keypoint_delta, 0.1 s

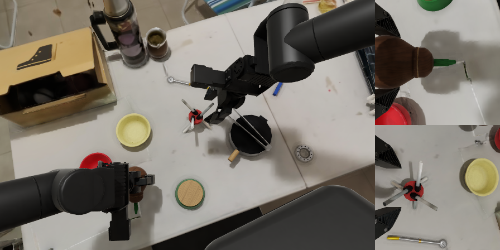R 63 710 289, -35 94 1, 2 0 100, 64. L -157 781 84, 0 99 16, -100 1 -5, 80. Camera 862, 0 95 31, 100 0 0

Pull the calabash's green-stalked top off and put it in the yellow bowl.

R500500500500500495500500504 L500494501541500502458500498
